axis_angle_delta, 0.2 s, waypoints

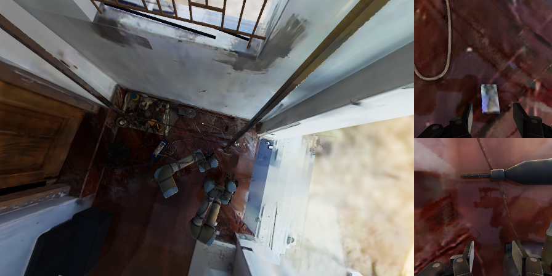R 121 -439 202, 0 0 -100, -100 0 0, 52. L 333 -189 77, 24 24 -94, 71 -70 0, 56. Camera 350 -162 1670, 11 3 -99, 25 -97 0

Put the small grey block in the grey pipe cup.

right position: -0.1 0.0 0.0; rotation: 0.72 -0.69 0.09 0.4; gripper: 5.2
left position: 0.5 0.7 -3.5; rotation: 0.23 0.16 -0.96 0.5; gripper: 5.5
